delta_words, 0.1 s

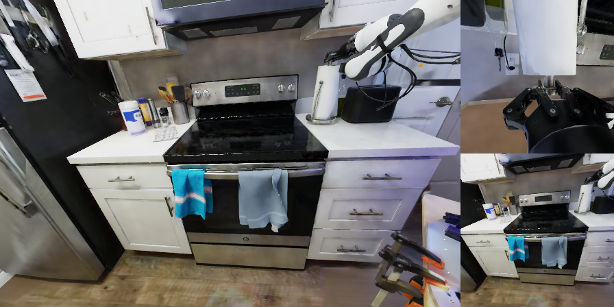R 539 -2 1024, -9 26 96, -100 0 -10, 37. Camera 343, -4 45 89, 100 8 0

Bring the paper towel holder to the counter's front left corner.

R left 4 down 1 near 68 tipnear 1 ccw 1 close 36
